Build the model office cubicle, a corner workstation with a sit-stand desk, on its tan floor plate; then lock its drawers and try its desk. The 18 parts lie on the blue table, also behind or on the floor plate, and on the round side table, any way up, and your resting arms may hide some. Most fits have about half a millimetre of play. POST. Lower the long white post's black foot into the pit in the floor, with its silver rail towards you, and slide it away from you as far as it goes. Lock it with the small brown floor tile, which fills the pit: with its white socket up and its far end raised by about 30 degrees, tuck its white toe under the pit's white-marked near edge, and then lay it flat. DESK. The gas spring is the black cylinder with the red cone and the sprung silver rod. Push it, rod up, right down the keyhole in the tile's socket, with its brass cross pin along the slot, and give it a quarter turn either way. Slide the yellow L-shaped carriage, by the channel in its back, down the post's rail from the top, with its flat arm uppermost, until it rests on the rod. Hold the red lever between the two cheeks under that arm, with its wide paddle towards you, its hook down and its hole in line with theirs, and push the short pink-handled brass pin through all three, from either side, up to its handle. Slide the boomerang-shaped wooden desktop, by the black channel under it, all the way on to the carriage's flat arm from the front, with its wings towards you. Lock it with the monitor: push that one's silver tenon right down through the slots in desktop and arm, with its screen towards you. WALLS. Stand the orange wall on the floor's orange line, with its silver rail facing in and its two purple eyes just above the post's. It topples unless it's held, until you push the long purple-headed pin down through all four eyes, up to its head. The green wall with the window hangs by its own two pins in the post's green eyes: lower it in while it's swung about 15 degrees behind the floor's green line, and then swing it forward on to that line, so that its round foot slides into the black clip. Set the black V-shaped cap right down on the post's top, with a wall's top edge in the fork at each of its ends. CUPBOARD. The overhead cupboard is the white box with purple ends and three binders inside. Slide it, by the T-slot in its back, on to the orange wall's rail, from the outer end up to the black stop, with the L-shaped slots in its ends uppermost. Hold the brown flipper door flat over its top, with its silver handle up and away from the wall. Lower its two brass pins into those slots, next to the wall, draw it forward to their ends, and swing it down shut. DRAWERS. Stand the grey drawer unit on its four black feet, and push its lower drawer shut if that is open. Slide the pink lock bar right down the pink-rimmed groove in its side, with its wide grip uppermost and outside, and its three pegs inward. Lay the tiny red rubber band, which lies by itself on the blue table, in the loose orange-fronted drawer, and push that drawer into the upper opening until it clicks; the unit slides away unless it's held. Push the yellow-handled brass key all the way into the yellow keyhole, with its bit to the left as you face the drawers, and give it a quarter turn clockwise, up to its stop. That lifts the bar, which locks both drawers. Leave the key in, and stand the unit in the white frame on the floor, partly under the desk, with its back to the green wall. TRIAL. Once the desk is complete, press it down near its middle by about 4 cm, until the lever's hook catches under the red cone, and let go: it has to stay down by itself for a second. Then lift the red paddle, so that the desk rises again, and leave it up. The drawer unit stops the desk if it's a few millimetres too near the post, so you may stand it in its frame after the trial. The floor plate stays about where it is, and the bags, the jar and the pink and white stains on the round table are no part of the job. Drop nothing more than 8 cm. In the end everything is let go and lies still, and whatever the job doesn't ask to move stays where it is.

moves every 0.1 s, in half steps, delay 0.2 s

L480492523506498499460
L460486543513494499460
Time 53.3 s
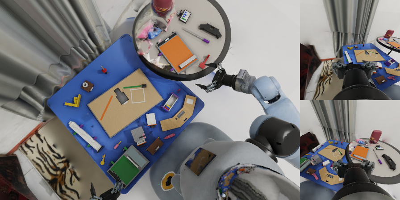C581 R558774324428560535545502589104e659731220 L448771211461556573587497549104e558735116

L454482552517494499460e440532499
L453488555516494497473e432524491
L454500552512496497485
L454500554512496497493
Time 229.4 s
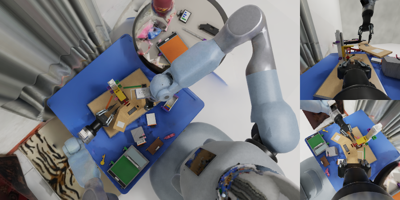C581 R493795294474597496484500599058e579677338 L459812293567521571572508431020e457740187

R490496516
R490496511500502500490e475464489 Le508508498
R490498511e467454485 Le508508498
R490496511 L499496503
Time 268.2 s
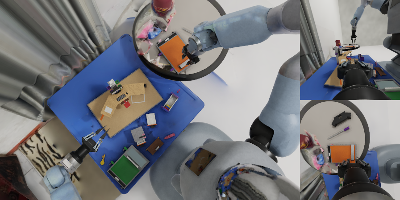C581 R544781341491600501557506418029e600632323 L451784262567521571571508430020e451725147

R509500511499500489500
R509500511500500491500
R504500505
R502502504
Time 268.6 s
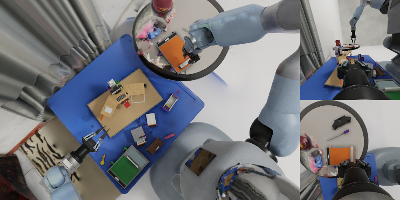C581 R546781342498600500558501419029e598632324 L451784262567521571571508430020e451725147

hold
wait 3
R500516500
R499530498
R501530497
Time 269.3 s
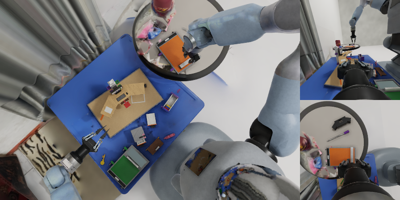C581 R547781343500600500558500419029e597632324 L451784262567521571571508430020e451725147

R500524500
R498520501
R499518498
R499514498e506516508
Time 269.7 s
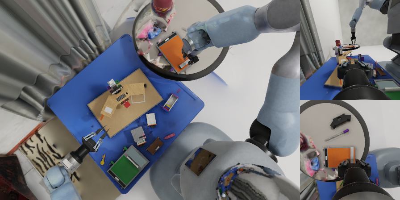C581 R547787342500600500558500419029e594636327 L451784262567521571571508430020e451725147

R500514500e506514508
R501508502
R500508500
R498510501
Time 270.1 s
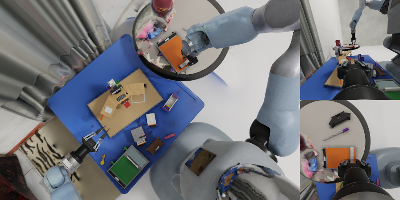C581 R547790342500600500558500418029e594639328 L451784262567521571571508430020e451725147

R500512500
R499506503500498500471
R498502501498498501471
R498500501500500500482
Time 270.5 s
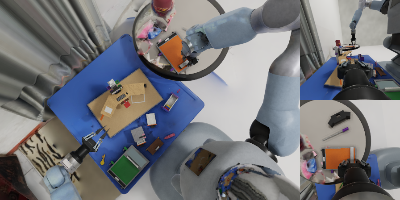C581 R547792342500600500558500419024e594640329 L451784262567521571571508430020e451725147

R500500500501500502483
R500500500500500500483
R501500497500500500483
hold
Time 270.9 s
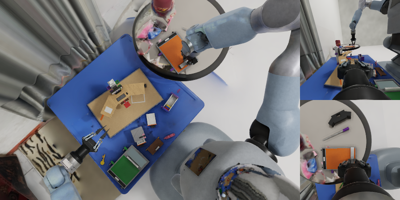C581 R547792342500600500558500419018e594640329 L451784262567521571571508430020e451725147

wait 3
R500480500 L500500500500500500505
R500460500 L500500500500500500505
R488448492492504506490
R480446481483508510490
R469454475478514514490
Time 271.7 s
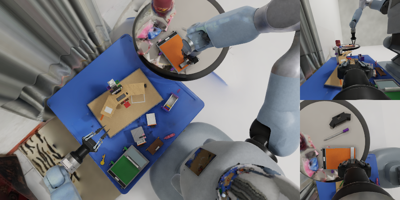C581 R546787341499600498558499419018e596637327 L451784262567521571571508430024e451725147

R458460471474516516490
R453462464473516517490
R449460466473518519490
R467474482485510511490
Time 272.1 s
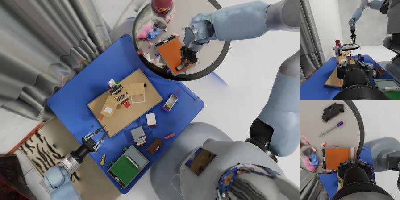C581 R540778334489598481551489414018e604637326 L451784262567521571571508430024e451725147

R469476481485508511490
R456468465478512514490
R467476476484510509490
R466476474484510509490
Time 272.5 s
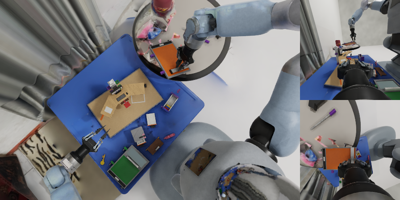C581 R534773329479593470545482413018e608639327 L451784262567521571571508430024e451725147

R455470464477512513490
R465476472483510510490
R463476473483510512490
R454470462478512514490
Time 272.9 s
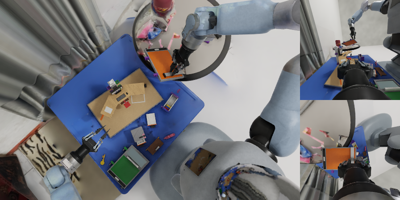C581 R526767321469586459539472412018e611642328 L451784262567521571571508430024e451725147

R463476467483510510490
R463476467483510510490
R455468459477512513490
R465476468481508511490
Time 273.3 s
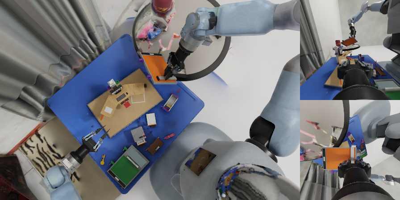C581 R517761314458576451535463414018e614645329 L451784262567521571571508430024e451725147

R463476468483508510490e513528509 L506490504504488500500
R454470462477512513490e514534511 L513480509510478502500
R463474467481510511490 L522484501509484500500
R463476467481510511490 L529480506511484499500
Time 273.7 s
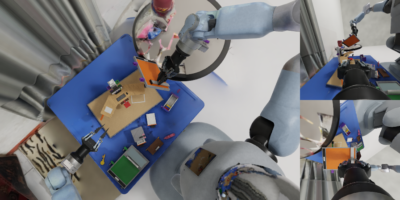C581 R508756307448564444531454417018e615650331 L450783264562520576576510436024e452724144

R454468462478512514490 L525476511512476501500
R468476468483508510490 L526482504507484501500
R466476469481510511490 L530480504509484500500
R455468464476514515490 L524472513514476502500e530496455
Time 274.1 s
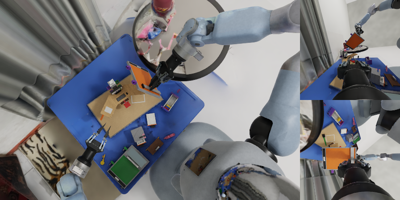C581 R500750300438551440529444422018e616655332 L453779265549515586585515449024e456720134

R471480469483508510490 L526482504509484500500e528504465
R471478471481510511490e503530507 L529476506510482498500
R457466469474514514490e501538511 L521470512512474501500
R458466462470514516490 L536468512513472500500
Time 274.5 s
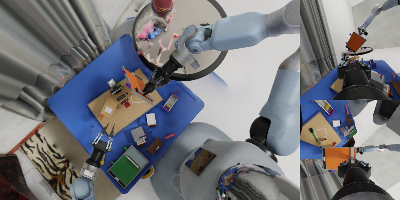C581 R493745294430537439528437428018e615659334 L456775267535509593591520464024e460719127

R459468464473516517490 L538466511515472500500e536512468
R464470466472516515490 L538466511515472500500e542522472
R470470468470514516490 L534466513515470500500
R473472475470514516490 L534466513515470500500
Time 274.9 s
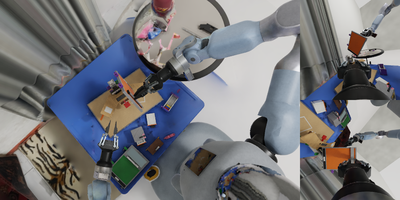C581 R484738288419517443528426438018e613667336 L460769269514501599596525486024e465719121

R477474480470514516490 L532466512515470500500
R484474485471514518490e490554507 L532468512515472500500
R489476490471514518490e494558505 L530468513515470500500e569566497
R495480498470516516490 L526470512515470500500e580572503
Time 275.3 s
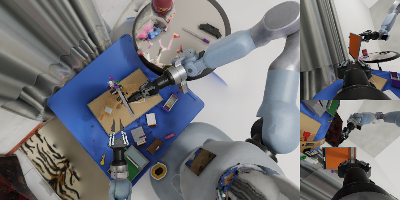C581 R479732285413498450531419450018e610674338 L464764271494491599596527508024e472725118

R499480503472516515490 L524470509517468499500
R502490499484508509490 L513482505508482498500
R503498497495502503490 L508496503
hold
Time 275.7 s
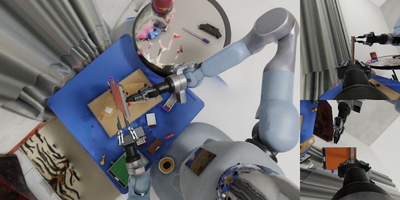C581 R477728285410477464536414464018e608685339 L469757274471480594591526533024e486739119

hold
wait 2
L495494518
L493492532501500497500
L492488535
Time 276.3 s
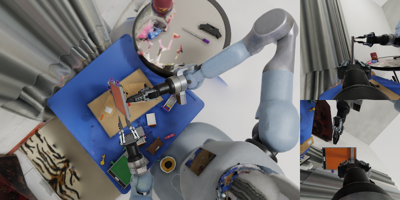C581 R477728284410476465536414466018e608686339 L469757275470480593591525534024e488740120

L493494528
L492496521
L495498518
L496498515
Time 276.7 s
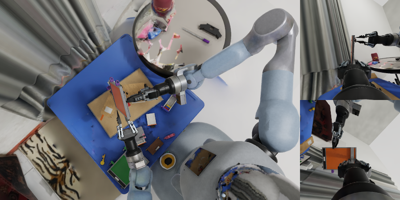C581 R477728284410476465537414466018e608686339 L468755280470480593591524534024e488743124

L498498514
L499500507
L499500507
L498500510
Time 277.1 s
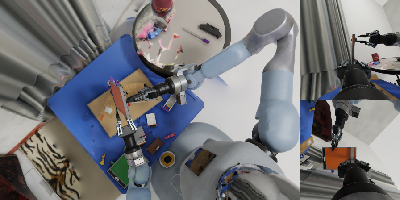C581 R477727284410476465537414466018e608686339 L467755283470480593591524534024e487745126

L497498512
L499500507500498500476e509508505
L501500502500498500476e510506502
L500502500500500500486
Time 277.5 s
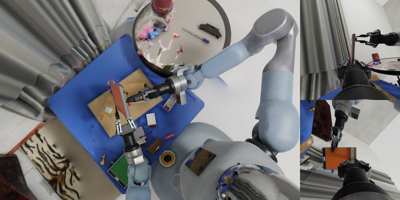C581 R477727284410476465537414466018e608686339 L466754285470480593591524534020e487746127

L500502500500500500491
L500500500500500500491
L500502500500500500491
L500502500
L500502500
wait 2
R500500500500500500514
R500500500500500500509
R500500500500500500507
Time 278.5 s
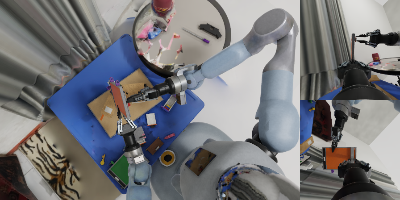C581 R477728284410476465537414466018e608686339 L466754285470480593591524534010e488747127

hold
L500496500
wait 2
R516504506
R529508511
R532512512
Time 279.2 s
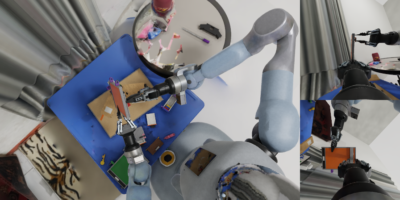C581 R478727285410475465537414466026e608686338 L466755285470480593591524535010e488747127

R526508508
R520506506
R517506503e523508494
R514504502e522510494
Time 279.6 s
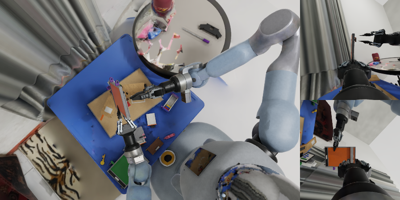C581 R483729287409476465537414466026e613686338 L466755285470480593591524535010e488747127

R512506503
R512504501
R512504501
R512506501
